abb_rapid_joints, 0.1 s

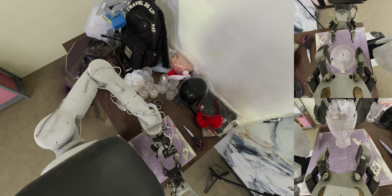R joints -67 -11 20 -112 -60 -21 -28, 244 -132 97, 25 93 -26, 96 -26 -1, 86. L joints 0 -60 18 -110 24 -20 -21, 253 -91 159, -19 -71 -67, -97 26 0, 77. Camera 206 0 997, 22 24 -95, 74 -67 0
T_ROB_R: MoveAbsJ [-66.8,-11.2,19.7,-111.8,-59.9,-20.6,-28.2], vmax, fine, tool0;
T_ROB_R: g_MoveTo 86.0;
T_ROB_L: MoveAbsJ [0.4,-60.3,17.9,-110.0,24.0,-20.1,-21.5], vmax, fine, tool0;
T_ROB_L: g_MoveTo 76.7;

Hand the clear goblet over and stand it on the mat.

T_ROB_R: MoveAbsJ [-65.5,-15.5,20.3,-112.8,-58.6,-19.7,-22.9], vmax, fine, tool0;
T_ROB_R: g_MoveTo 86.8;
T_ROB_L: MoveAbsJ [0.4,-60.3,17.9,-110.0,23.9,-20.1,-21.5], vmax, fine, tool0;
T_ROB_L: g_MoveTo 72.9;
